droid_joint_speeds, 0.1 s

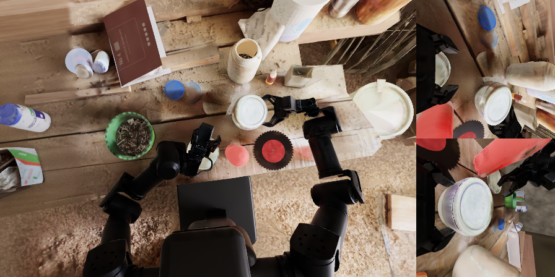R joints -19 -40 23 -63 -15 -14 79, 443 -256 28, 6 86 -51, 100 -6 1, 97. L joints -19 22 -45 -118 83 63 66, 367 -22 64, 54 -29 -79, -47 -88 1, 80. Camera 287 -45 940, 7 3 -100, -10 -99 -4

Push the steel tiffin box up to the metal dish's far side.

[0.02, 0.04, 0.04, -0.16, 0.03, 0.13, -0.10, 0.09, 0.01, 0.26, 0.22, -0.21, 0.14, 0.02, -0.07, 0.25]
